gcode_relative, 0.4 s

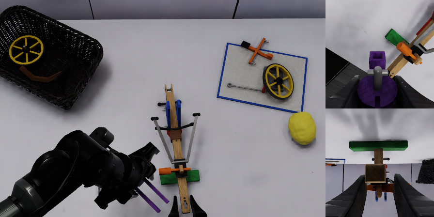R 188 -30 65, 86 9 -50, -10 100 1, 28. L 209 61 158, 2 -27 -96, 70 -68 21, 37. Camera 28 14 931, 40 0 -92, 1 -100 0

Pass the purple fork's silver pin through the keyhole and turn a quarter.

T1 G91 G1 X-14.7 Y-20.3 Z22.6 A-0.6 B3.1 C-7.7 S27.5
T2 G91 G1 X-7.6 Y-23.8 Z25.1 A-12.1 B0.7 C0.0 S0.0
